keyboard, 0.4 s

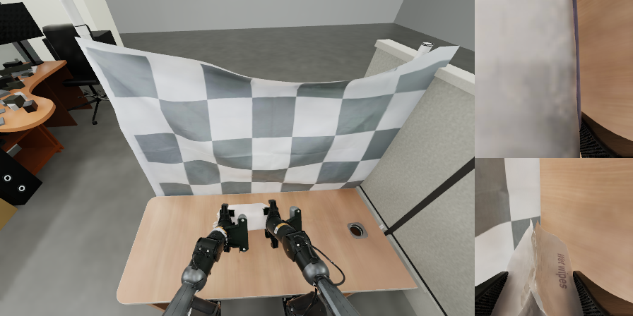R 90 687 361, -27 64 72, 4 75 -66, 56. L -39 693 353, 25 64 73, 3 75 -66, 68. Camera 857, -2 71 71, 100 3 0

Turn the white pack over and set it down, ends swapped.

R> a1 r10 w16 i21 j1 x40 L> a1 r10 w18 i21 q1 j1 x41
